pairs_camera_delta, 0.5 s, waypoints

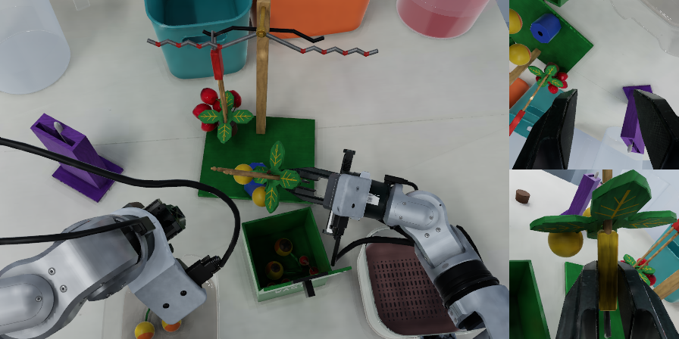R 44 12 602, -94 -23 26, 22 -97 -5, 12. L -106 68 508, 8 2 100, -80 60 6, 42. Camera 682, 0 -45 -89

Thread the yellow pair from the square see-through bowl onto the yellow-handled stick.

R: position x=+0 y=+0 z=+0 rotation rx=+0.1 ry=+0.2 rz=+0.3 grip=-12 | L: position x=-6 y=+22 z=+13 rotation rx=-0.5 ry=-3.5 rz=+24.2 grip=+1
